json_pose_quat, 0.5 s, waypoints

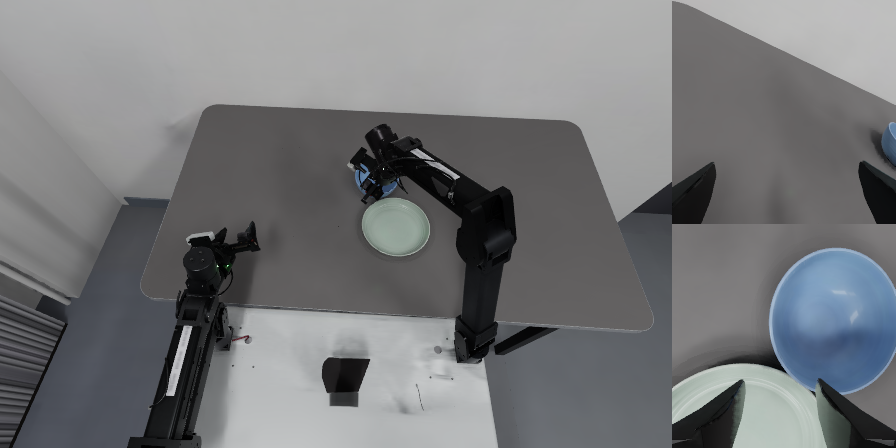R 411 -75 123, 36 11 -93, 79 -57 23, 42. L 240 278 137, 96 -12 -24, 0 -90 44, 84. Camera -197 12 911, 52 2 -86, 6 -100 1
{"right": {"position": [0.411, -0.075, 0.123], "rotation": [0.034, 0.866, 0.463, 0.187], "gripper": 0.042}, "left": {"position": [0.240, 0.278, 0.137], "rotation": [0.182, 0.774, 0.138, 0.590], "gripper": 0.084}}

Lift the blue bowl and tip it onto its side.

{"right": {"position": [0.431, -0.052, 0.094], "rotation": [0.080, 0.824, 0.559, 0.042], "gripper": 0.040}}
